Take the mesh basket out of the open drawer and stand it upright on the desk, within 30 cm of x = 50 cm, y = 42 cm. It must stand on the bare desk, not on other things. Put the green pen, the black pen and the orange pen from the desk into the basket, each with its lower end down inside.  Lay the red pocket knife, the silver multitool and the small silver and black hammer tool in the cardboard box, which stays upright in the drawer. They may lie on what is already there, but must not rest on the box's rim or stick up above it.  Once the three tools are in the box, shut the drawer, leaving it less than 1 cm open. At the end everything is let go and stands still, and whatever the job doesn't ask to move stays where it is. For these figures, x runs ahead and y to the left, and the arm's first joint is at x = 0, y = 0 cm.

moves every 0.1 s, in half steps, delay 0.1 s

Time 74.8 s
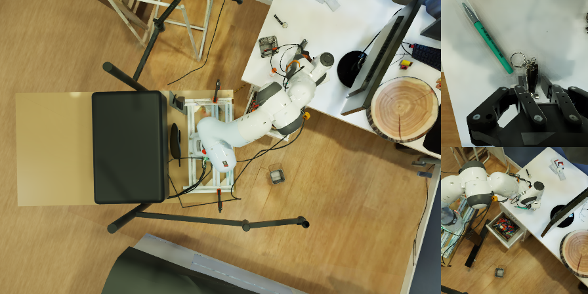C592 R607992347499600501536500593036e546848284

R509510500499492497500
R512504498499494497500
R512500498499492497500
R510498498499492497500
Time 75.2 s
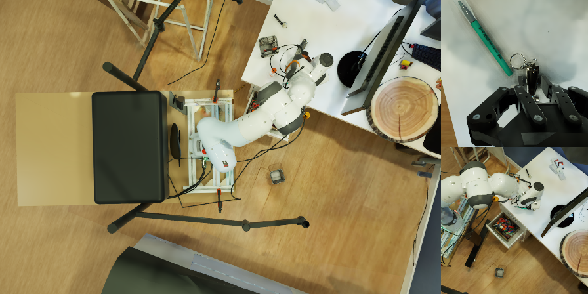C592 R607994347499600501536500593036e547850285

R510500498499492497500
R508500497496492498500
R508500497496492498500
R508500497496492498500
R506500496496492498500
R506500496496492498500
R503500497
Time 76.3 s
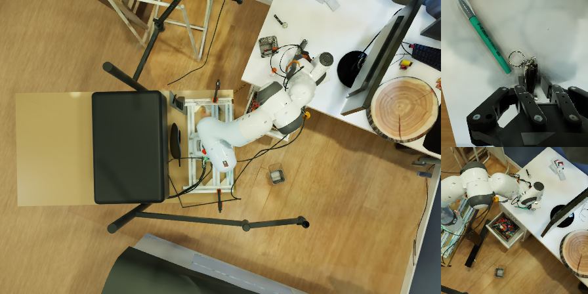C592 R608994348500600500534500594036e547850285

R502500496
R502500496
R502498496
R500498496
R500498496
R500500496
R500500496499498502465
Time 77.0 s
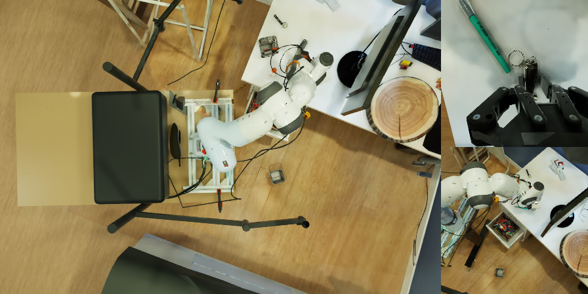C592 R608994348500600500534500594036e547850285

R500500496499498502465
R500498496499500502467
R500498496499500502477
R500500496499500502484
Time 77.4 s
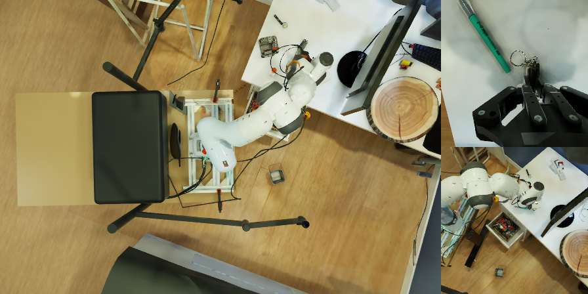C592 R609994348501600500533499594016e547850285

R498500495499500502485
R498500495499500502485
R498500495
R498500495
R498500495
R498500495
R498482495
R498464495
R492430488499494502490
R484394482499490502490
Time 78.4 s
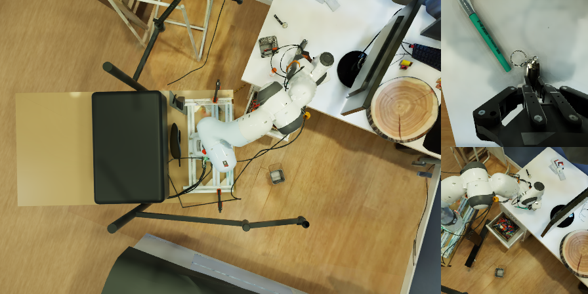C592 R609993347500600500533500594015e547849285

R462384457500476500490
R436390431500462500490
R405420393498444499490
R383448367499430497490
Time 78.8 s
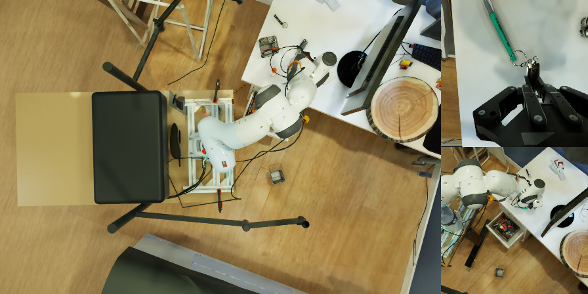C592 R607980342500600500517500598015e543839278

R371468355502422496490
R366478351504418495490
R366482352505416493490
R368482356506414492490
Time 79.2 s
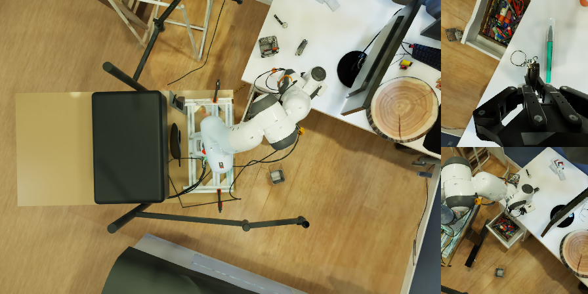C592 R591980322500600500477500597015e537829268

R376500364506414492490
R383518373506416492490
R402548399506426492490
R420574422507436494490
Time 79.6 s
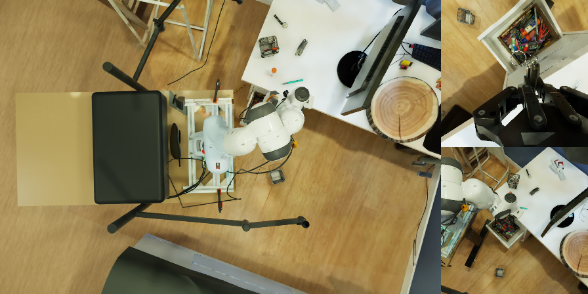C592 R576984301502600501439501579015e535825262

R445604456506448496490
R461632485507456499490e566612633
R478662506507464499490
R490684518505468498490
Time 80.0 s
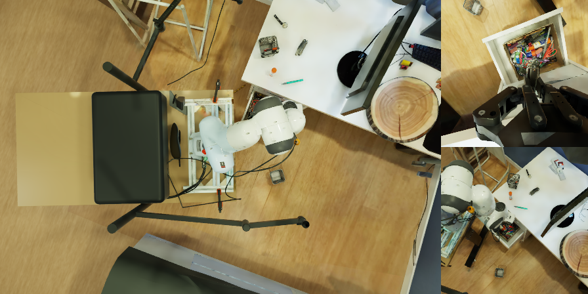C592 R568999293503600503422500562015e541835272

R501698518505468498490
R509704515505470498490
R512692512505472498490
R513676510508476497490
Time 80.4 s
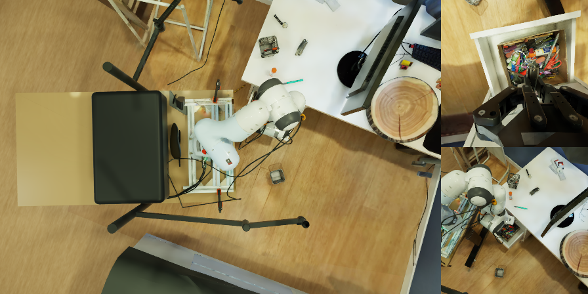C592 R566999294502600502414500551015e548857290

R515644511509480495490
R514618513509484495490e517626505
R513582514509488495490e512588497
R511556520508492497490
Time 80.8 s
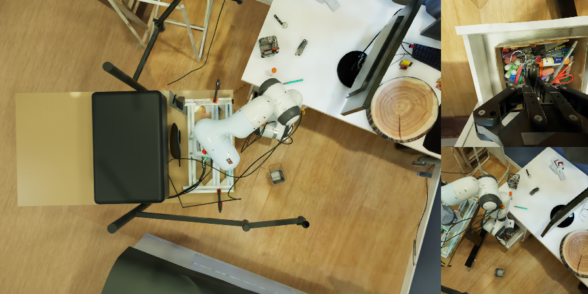C592 R567999292502600502409500541015e551880295

R508528523510496498490
R508510521510500498490
R505500518510502498490
R503496519509504500490
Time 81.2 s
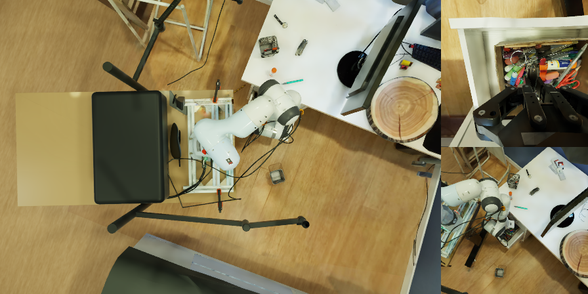C592 R568999293502600502407501538015e551887295

R501494518509504500490
R499494517509504500490
R498494514509504500490
R498494514509504500490
R498494514509504500490
R498494514509504500490
R498494514509504500490
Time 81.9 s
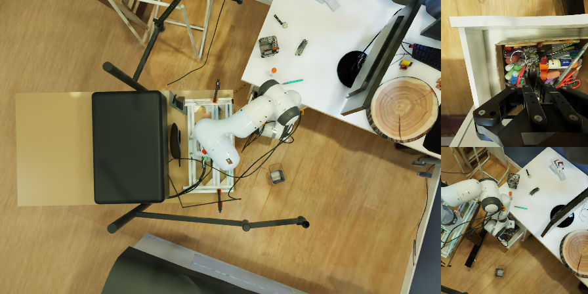C592 R569999294503600503408501538015e552887295

R497496512506502501490
R495496507
R494496504
R497496503
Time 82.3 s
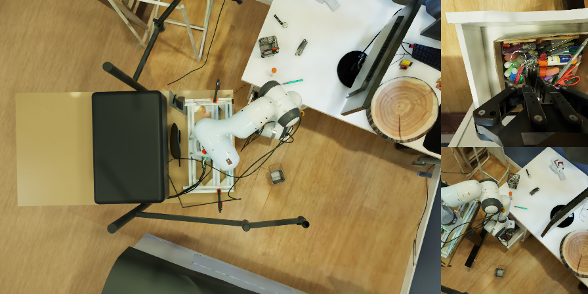C592 R569999295503600506408500539015e552887294

R497496503
R497496503
R497496501
R497496501
R497496501
R497496501
R497496501
R497496501
R498496499
R496496498
R498496499
R498516499
R498536499
R499566497
R503592499
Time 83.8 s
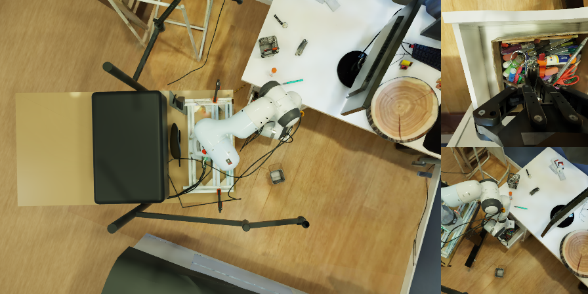C592 R568999295502600506408500539015e552889294

R504596500
R508590501
R510578502
R512564503
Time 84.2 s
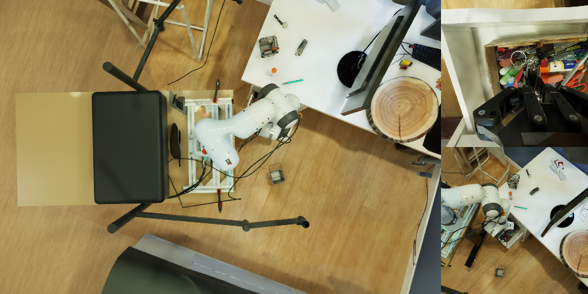C592 R567999295502600507408499539015e552898292

R512550503
R513540501e503532482
R511528500498500499514e505520485
R507520499497500501513
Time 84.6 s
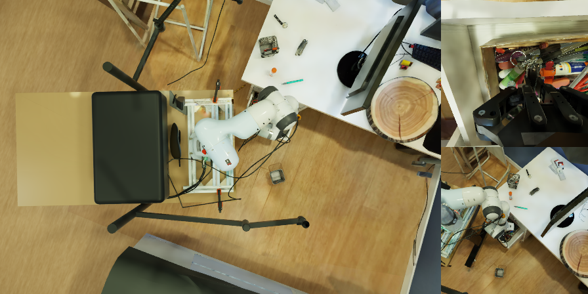C592 R567999296503600508408500539015e552904291

R506514496496500500513
R506512496496498500506
R504512495
R503512497
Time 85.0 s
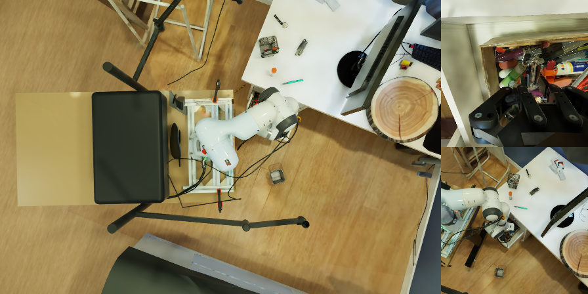C592 R568999296503600509408499540028e553905289

R503512497
R503512497
R503512497
R503512497
R502512496
R501510498
R500506500
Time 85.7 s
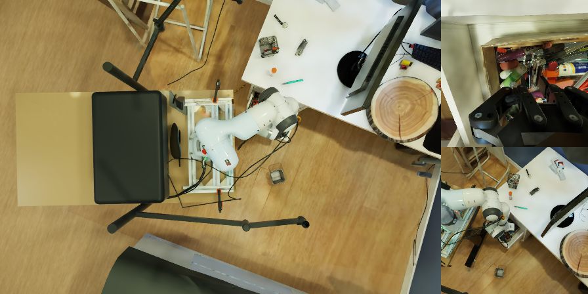C592 R568999295503600507408500539028e553905289

R498504499
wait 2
R498482499
R498460499
R500416500
R498372499497502501500
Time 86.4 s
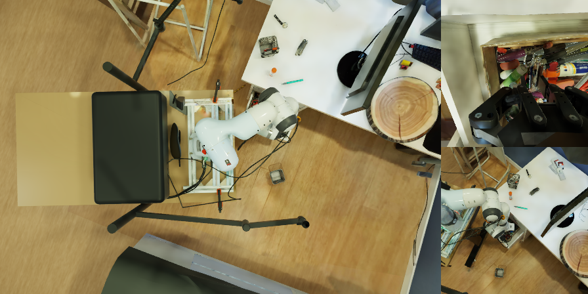C592 R568999295503600507408500539028e553903290

R497324501495508502500
R496290500491512505500
R491268500490518509500e487250484
R485258495487522510500
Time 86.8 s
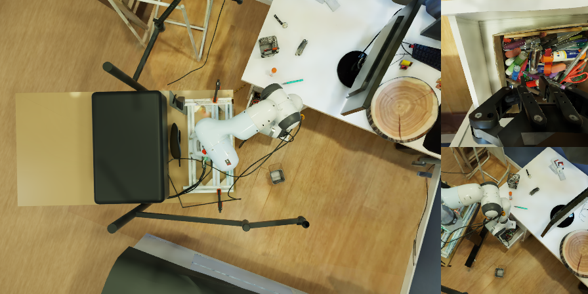C592 R572999298503600506409501542028e553883290

R478254495486524512500
R475256493486526512500
R471258492489526510500e419252384
R474262489490524509500e396272377
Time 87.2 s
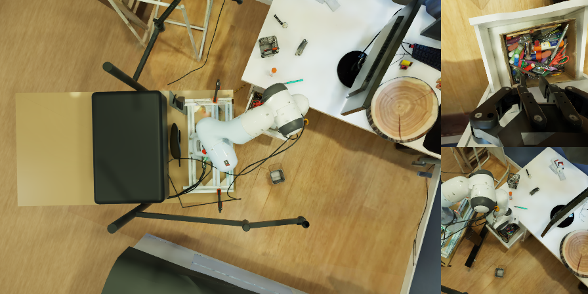C592 R574999300500600500415500553028e549852281

R476268494487526510500
R480274502486528512500
R498290525485538515500
R514308543481544518500
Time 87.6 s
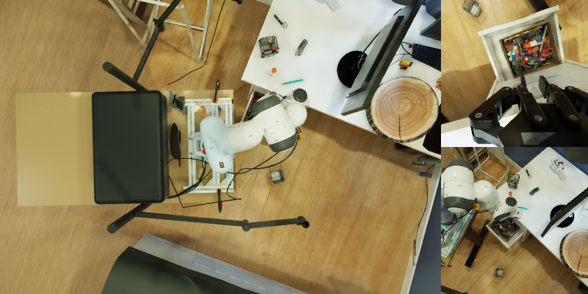C592 R575988304493600495425498566028e536828268

R535348576479554524500
R557382605480562526500
R572428625481568529506
R581466635480570531506
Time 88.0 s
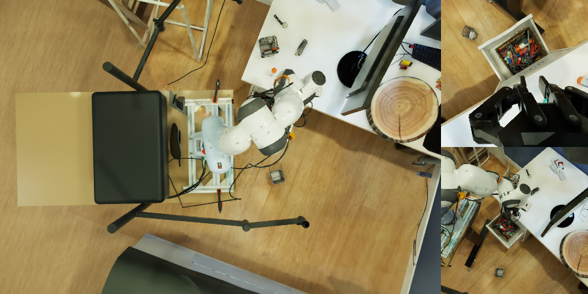C592 R579967314481598490442497581029e528821266

R578504627483564530506
R574528617484558528500
R562560588484546521500
R550578565487536516500
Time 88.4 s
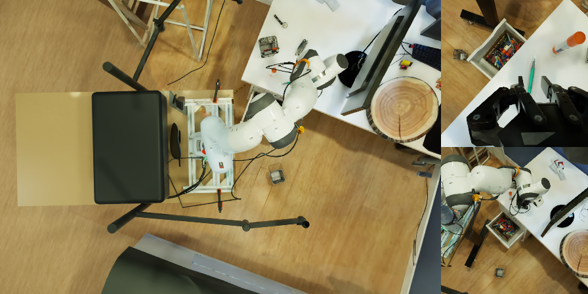C592 R590963334463593492470496595036e540833272

R533588540487524510500
R521588522489516506500
R515570511490512502500
R514552504492508499500
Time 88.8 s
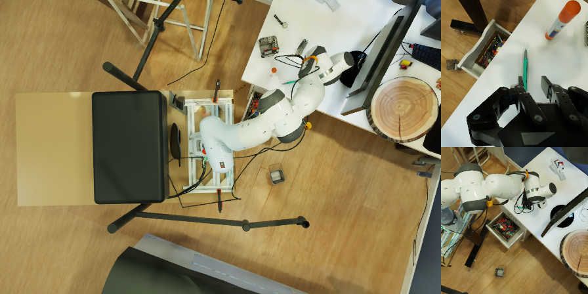C592 R592975339457590493478497597036e548844277

R514530502493508497500
R515514500493506495500
R515506500492506494500
R513504499492506494500
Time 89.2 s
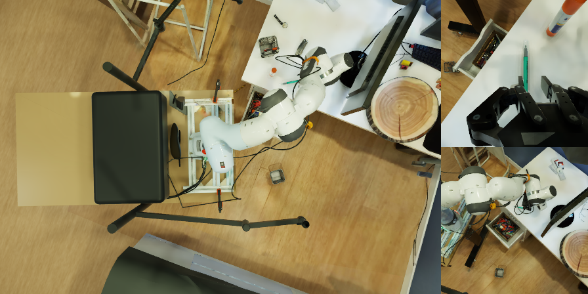C592 R593978339456590494478496598036e550848278

R510504498492506494500
R508506497492506494500
R509506495492506494500
R509506495492506494500
R509506495492504494500
R509506495492504494500
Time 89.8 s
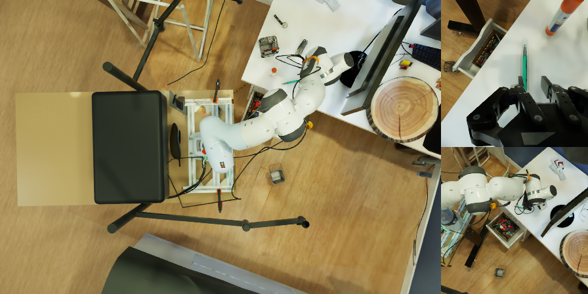C592 R593978339457590494479497598036e550848278

R508506497493504495500
R508504497493504495500
R509504495495504496500
R509504495495504496500
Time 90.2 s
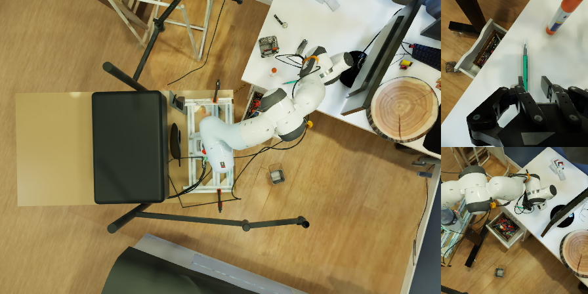C592 R593978339457590493479498598036e550848278

R506516496495504496500
R502530494495504496500
R502548496495504496500
R503564497495504496500
R505570498496504494500
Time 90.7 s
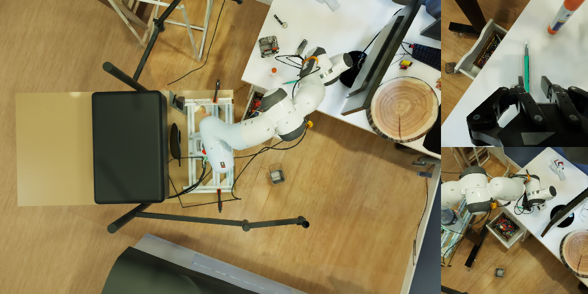C592 R592981339456590493480498598036e550850279

R509570500496504494500
R513558501496502494500
R514546502496502494500
R517530501497502492500
